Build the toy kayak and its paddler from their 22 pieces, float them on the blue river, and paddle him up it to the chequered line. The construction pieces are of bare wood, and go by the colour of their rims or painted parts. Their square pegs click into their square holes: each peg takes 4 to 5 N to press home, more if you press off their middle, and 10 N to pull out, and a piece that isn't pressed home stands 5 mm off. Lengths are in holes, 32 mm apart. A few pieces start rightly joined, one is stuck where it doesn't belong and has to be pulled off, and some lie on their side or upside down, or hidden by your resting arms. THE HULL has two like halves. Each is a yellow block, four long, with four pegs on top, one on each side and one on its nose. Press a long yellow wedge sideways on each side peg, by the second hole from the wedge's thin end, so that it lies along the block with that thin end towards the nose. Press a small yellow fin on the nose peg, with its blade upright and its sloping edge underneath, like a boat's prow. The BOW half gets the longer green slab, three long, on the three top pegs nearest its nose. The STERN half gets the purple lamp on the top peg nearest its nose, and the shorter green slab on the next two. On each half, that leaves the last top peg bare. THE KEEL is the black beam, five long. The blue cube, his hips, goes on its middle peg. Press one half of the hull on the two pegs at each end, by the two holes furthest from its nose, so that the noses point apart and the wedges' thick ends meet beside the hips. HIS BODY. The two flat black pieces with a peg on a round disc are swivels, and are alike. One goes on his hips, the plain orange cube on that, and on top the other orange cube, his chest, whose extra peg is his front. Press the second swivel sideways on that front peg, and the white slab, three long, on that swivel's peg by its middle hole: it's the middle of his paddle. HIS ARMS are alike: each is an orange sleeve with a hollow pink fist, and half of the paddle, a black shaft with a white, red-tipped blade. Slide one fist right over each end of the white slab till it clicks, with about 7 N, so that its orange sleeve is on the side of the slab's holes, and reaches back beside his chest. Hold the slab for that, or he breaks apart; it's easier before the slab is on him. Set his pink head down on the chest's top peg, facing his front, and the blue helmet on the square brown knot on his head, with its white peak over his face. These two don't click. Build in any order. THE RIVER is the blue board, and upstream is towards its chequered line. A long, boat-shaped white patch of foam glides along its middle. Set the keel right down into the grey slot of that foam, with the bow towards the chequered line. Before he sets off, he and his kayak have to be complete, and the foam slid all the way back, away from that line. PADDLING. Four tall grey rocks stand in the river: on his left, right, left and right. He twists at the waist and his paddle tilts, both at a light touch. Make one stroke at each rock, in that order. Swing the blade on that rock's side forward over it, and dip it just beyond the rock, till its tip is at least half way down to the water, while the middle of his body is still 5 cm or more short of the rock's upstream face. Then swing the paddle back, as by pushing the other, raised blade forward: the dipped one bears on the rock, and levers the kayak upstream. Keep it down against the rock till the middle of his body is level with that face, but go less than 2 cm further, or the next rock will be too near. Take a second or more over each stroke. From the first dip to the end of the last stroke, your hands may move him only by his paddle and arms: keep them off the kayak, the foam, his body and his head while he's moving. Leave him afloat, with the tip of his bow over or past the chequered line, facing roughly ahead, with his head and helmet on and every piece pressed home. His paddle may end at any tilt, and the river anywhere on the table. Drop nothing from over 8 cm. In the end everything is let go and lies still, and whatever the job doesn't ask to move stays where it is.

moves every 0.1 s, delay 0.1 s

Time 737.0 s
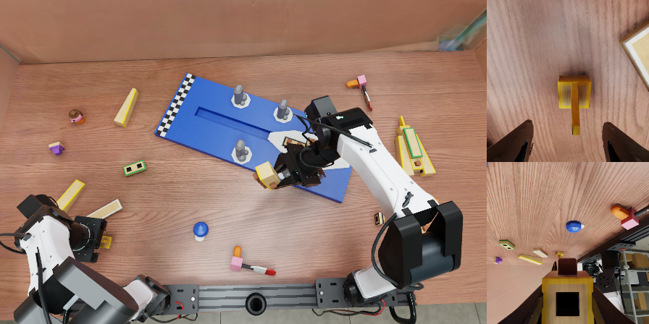C569 R519682308435572476533498406031 L407713277502600500510500599056

L499501498
L499500498
L499500498
L497509501499500501500
L496516503
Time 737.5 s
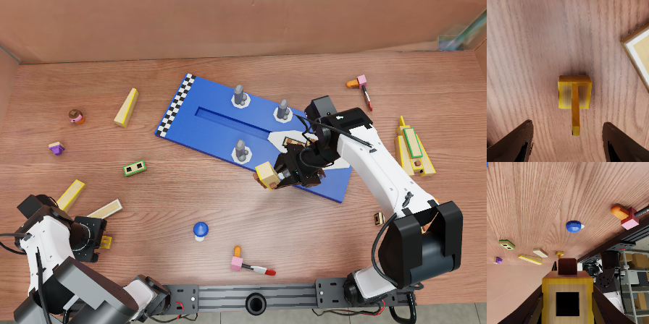C569 R519682308435572476533498406031 L407714277501600501509499600056

L498520503499499500500
L500515501
L501507501498501501500
L502502501497503502500
L501505501498502501500
